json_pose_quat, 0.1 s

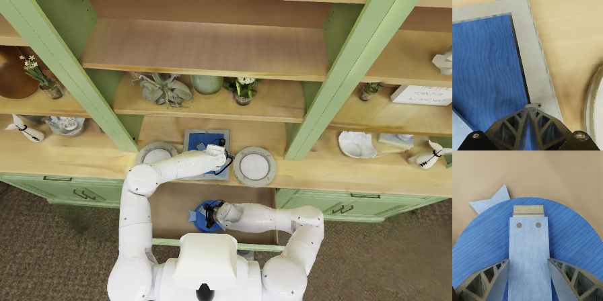R 295 39 88, 20 36 -91, 88 -48 0, 39. L 590 -12 235, 49 -9 -87, -19 -98 0, 0. Camera 41 -38 1353, 46 1 -89, 4 -100 1
{"right": {"position": [0.295, 0.039, 0.088], "rotation": [0.107, -0.842, -0.496, -0.183], "gripper": 0.039}, "left": {"position": [0.590, -0.012, 0.235], "rotation": [0.023, 0.962, -0.093, 0.257], "gripper": 0.000}}

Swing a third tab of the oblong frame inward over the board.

{"right": {"gripper": 0.026}, "left": {"position": [0.616, 0.004, 0.238], "rotation": [0.026, 0.958, -0.092, 0.270]}}
